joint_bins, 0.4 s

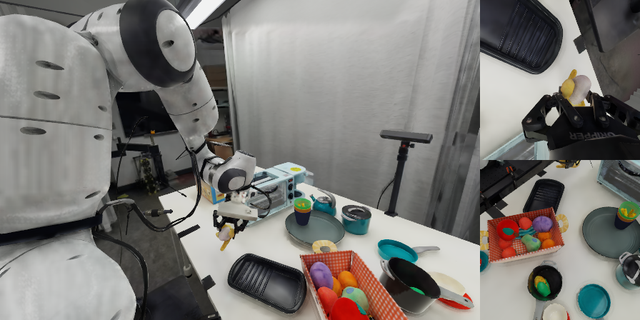R joints 23 16 8 -136 22 143 -45, 374 279 101, -26 17 -95, -80 51 31, 54. Camera 110 -280 590, 52 80 -29, 82 -56 -9

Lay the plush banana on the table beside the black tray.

128 143 132 134 133 135 125 42
